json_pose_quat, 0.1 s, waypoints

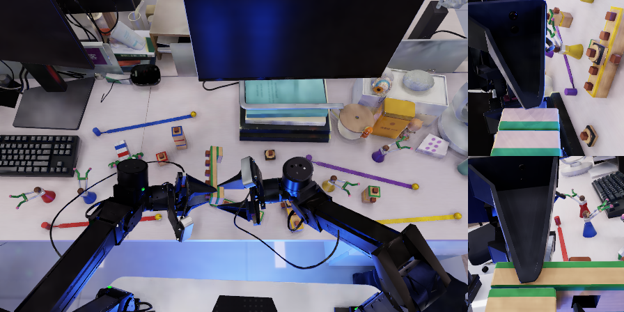R 257 59 200, -12 99 -8, 96 9 -25, 52. L 260 88 207, 19 -94 -29, -28 23 -93, 31. Camera 13 3 945, 43 4 -90, 4 -100 -3
{"right": {"position": [0.257, 0.059, 0.200], "rotation": [0.561, -0.553, -0.481, -0.383], "gripper": 0.052}, "left": {"position": [0.260, 0.088, 0.207], "rotation": [0.007, 0.170, -0.785, 0.595], "gripper": 0.031}}

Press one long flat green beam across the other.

{"right": {"position": [0.258, 0.047, 0.200], "rotation": [0.561, -0.556, -0.480, -0.381], "gripper": 0.053}, "left": {"position": [0.260, 0.087, 0.209], "rotation": [0.010, 0.165, -0.784, 0.598], "gripper": 0.019}}
